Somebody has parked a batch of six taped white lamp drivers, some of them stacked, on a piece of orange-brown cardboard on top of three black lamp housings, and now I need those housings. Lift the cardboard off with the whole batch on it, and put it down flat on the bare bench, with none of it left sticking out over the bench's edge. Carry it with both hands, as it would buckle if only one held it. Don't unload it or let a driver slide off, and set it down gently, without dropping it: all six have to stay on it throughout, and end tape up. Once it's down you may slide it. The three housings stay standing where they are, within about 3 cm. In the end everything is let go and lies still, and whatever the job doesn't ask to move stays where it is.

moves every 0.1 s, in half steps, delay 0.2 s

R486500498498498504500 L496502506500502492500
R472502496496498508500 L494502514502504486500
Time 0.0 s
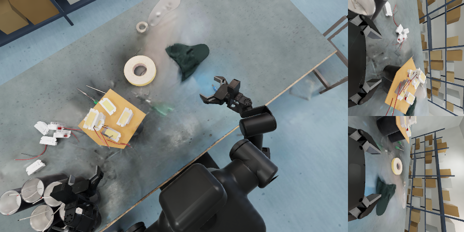C578 R531683329426529560563501577107e593707230 L400684233473558577594500534106e431686131

R444504493490494518486 L486506528506510470486
R422504489484492526486e470512512 L483508538509514458486e458444487
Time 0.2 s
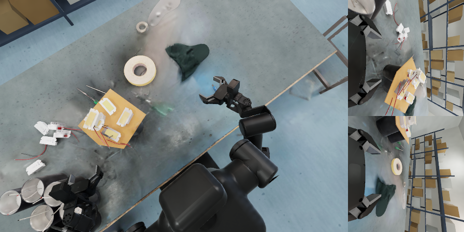C578 R530683329425529560563502578107e591707230 L399684234476559577594496533106e430686132

R402502486480492530477e458516517 L471508544509510452477e450430487
R396508486478494530484 L471520542505510448484
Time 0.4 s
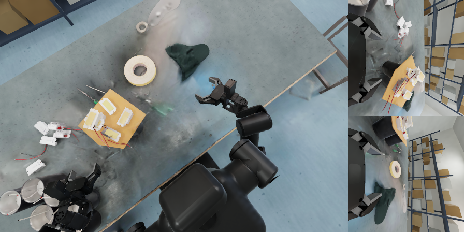C578 R523684328422526557561511579100e588708231 L399684238487559580595483528100e427683132

R380504484470492530476 L471518546507508444477
R372504480464490525483e435514545 L469512546509504444483
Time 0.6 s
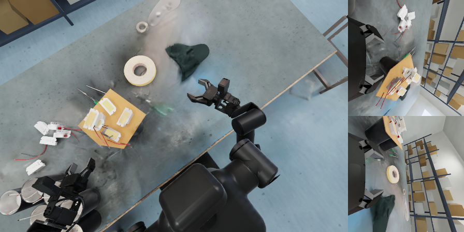C578 R514685327418522554558523578086e583710233 L396685242501557582591465523086e422676131

R372500484462488517475 L471514544505500448475
R376510484456484509483 L473514542501496450482
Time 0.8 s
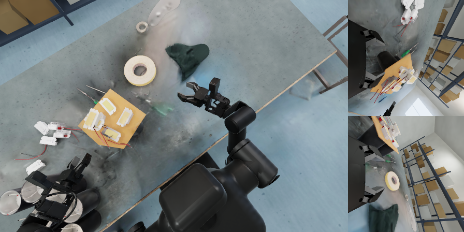C578 R501686325415520549553538576072e575712236 L394686247515553584582447519073e417671134

R374500486454480505482e428492599 L475512538497490456482
R378504488452476501490e426482601 L473512534491488460490
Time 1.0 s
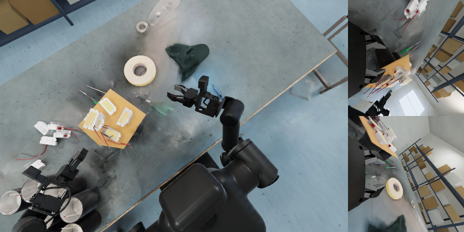C578 R488687323412523542547552571058e568713243 L392687252525547585570431517058e413667137

R386506488452472497494 L480512530487490466494
R390504486454468493500 L480508526484488472500
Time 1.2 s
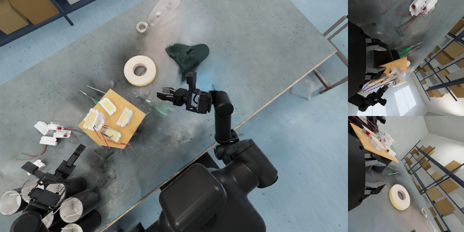C578 R476688321409528530541565564048e561712252 L390688255529544585557421521048e409663140

R400500488458468495500e478456604 L486502524484490474500
R412502491462470495500e498452602 L488502520484492476500
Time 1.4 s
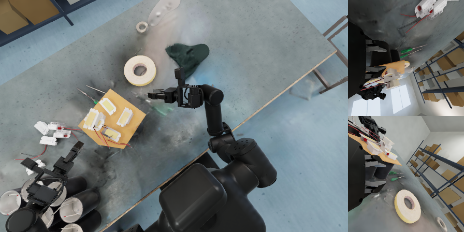C578 R465689319407534515536575555045e554709262 L388690258531545584547416528045e407662145

R440510493474478492500 L492500514490496484500
R458504493484484494500 L494500508494498490500
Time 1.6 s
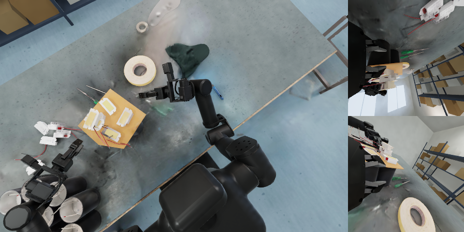C578 R455688318406535499531583547045e551705272 L386690260532547582537414535044e405663149

R480500500492494498500e508482530 L496498504
R494500502e516492516
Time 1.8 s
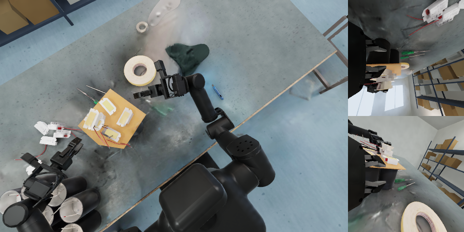C578 R449689317408537489530586542045e550701278 L386690261534548581532413538044e404663151

hold
hold
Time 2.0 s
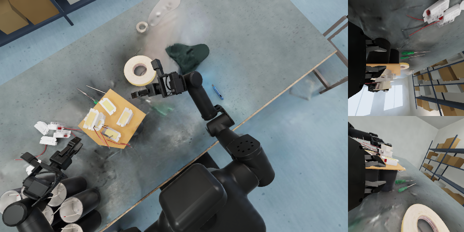C578 R447689317408537487530587540044e551699281 L386690262534548581531413539044e404663152

hold
hold
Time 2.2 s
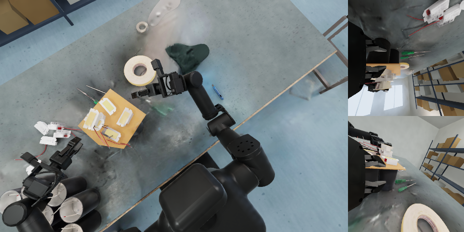C578 R447689317408538487530587540044e551699281 L386690262534548581531413539044e404663152

R490500486 L512500514504490504500
R478500472 L524500526506482508500
R469502456500498500495e508506492 L542504531506482510500
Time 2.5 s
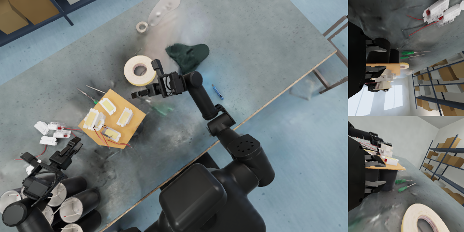C578 R447689317408538487530587540044e551700281 L385690262532548582531413539044e404663151

R465500451500498500495e514504496 L543504535506482510500
R475504460502498498489 L540504527504488508493
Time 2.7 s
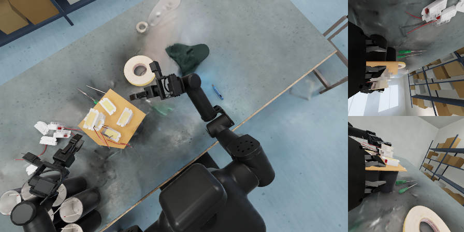C578 R445689313408537487529587540044e551700280 L387689266524547585530413539044e406663147

R480502468500498500491 L530502518502494504493
R490502484500500500486e518496510 L516500512502498502486
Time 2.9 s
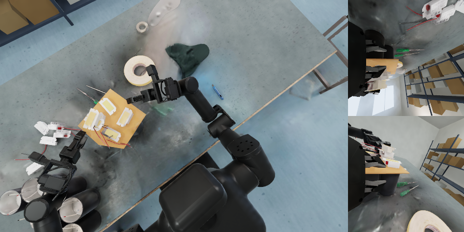C578 R441689309408537487529587540039e552701279 L391690269517545587531413539043e407663144

R494502492500500500486e528492520 L510500506502500502486
R500504498502500498486 L502500502500500500486
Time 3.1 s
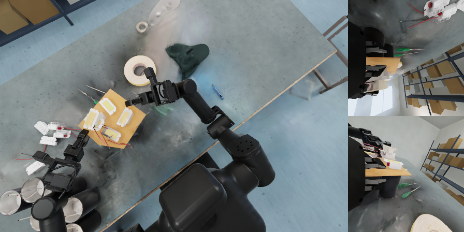C578 R440689306408537486529587540032e552701279 L393690271515545588531413539037e408664143

R498498498502498500486 L502498500500500500486
R500496500502500500488 L500498500500500500486
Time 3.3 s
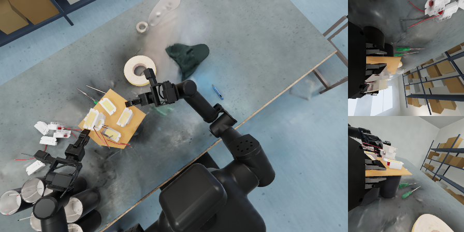C578 R439689306408537486530587540022e555700281 L394690271515545588531413539027e408664143

R500498502500500500490 L500500500500500500488
R500500502500500500494 L500500500500500500490
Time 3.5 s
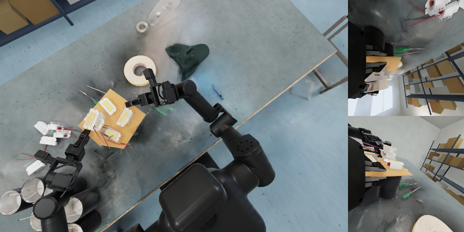C578 R439689305408537486529587540016e555700281 L394690272515545588531413539018e408664143

R500500502500500500494 L502496502502500500492
R500500502500500500494 L502496502502500500495
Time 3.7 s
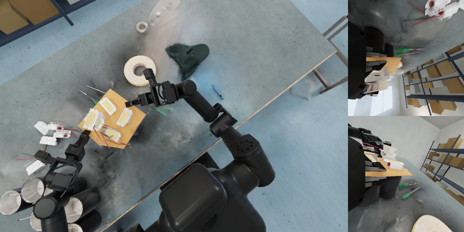C578 R439689305408537486529587540016e555700281 L394690271515545588531413539013e408664143

L502498500502500500495
hold
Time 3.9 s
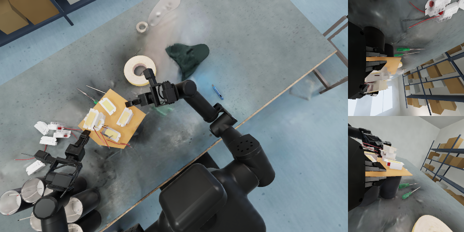C578 R439689305408537486529587540016e555700281 L394690271515545588531413539012e408664143

hold
hold
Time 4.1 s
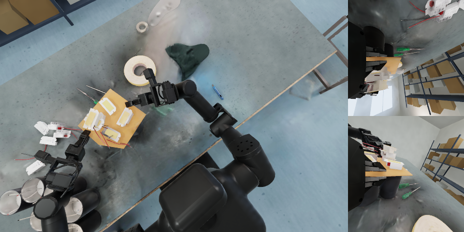C578 R439689305408537486529587540016e555700281 L394690271515545588530413539012e408664143

hold
hold
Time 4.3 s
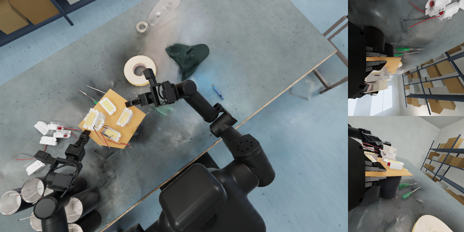C578 R439689306408537486529587540016e555700281 L394690271515545588530413539012e408664143

R500496500 L502494502
R500492500 L500490502
R500480500 L500478500
R500468500e514484524 L500466500
R512454496e526482528 L512452498
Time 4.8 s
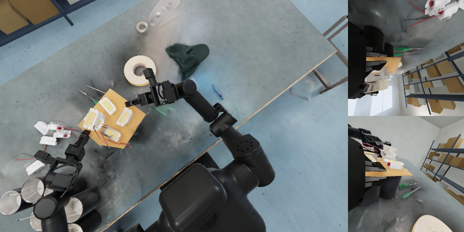C578 R439688306408538486529587540016e555700282 L394689271515545588530413539012e408664143

R526450492 L526446496
R564462483502502500490 L562460487500502502490
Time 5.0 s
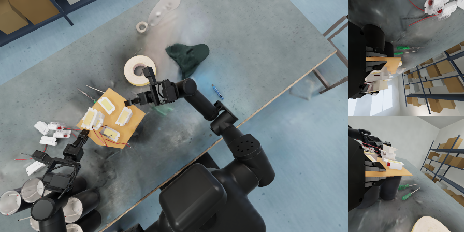C578 R440684306408537486529587539016e556698284 L395686271515545588530413539012e408663143

R596476473 L594476479
R617494468502504500490 L614494472498506500490
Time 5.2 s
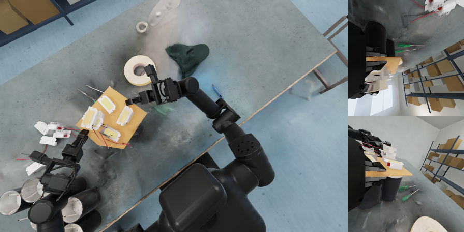C578 R444679305408537486529587540016e560698285 L398680271515544588531413539012e408659140

R623500466 L620502470498506498490
R627502464500504498490 L622498472
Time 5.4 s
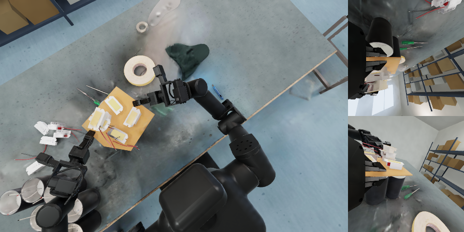C578 R454677302408537488529587540016e568699283 L409678269515544588532413538012e409658136

R625500466 L622496472500504500490
R619500468500504500490 L616496474
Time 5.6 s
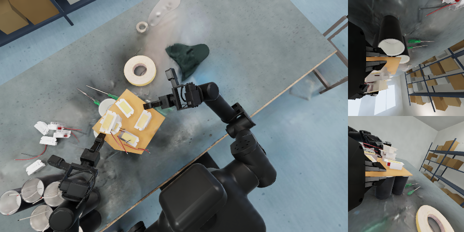C578 R467677299408537489530587540016e579700278 L421678266517545588532413538012e413663133

R614502470 L612496474500504500490
R596502473500504498490 L594498479
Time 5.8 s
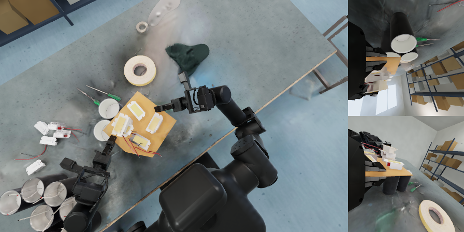C578 R480676295408537490530587539016e590700272 L433677263517545588533413538012e417668131

R578502479e567480441 L576500483500504498490
R552502485e547484459 L552500487e516526502
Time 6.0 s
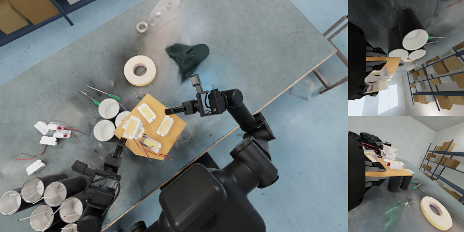C578 R490676293407537490530587539016e599699265 L443677261518545588534414537012e419670130

R536504489 L536502491e516528504
R518502496 L518500498
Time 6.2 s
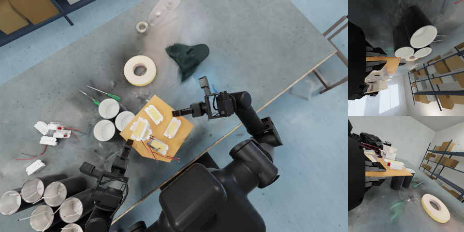C578 R497676291407537491531587539016e604698260 L450677259519545587534413537012e420672130

R506502498 L506498500
hold
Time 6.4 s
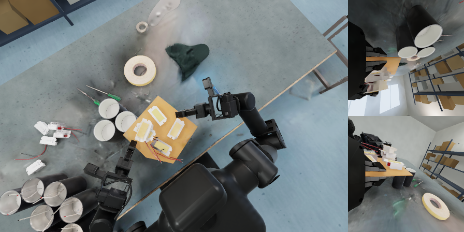C578 R500676290408537491531587539016e606697258 L453677258519545587533413537012e422675130

hold
R510508496500502500490 L510506498
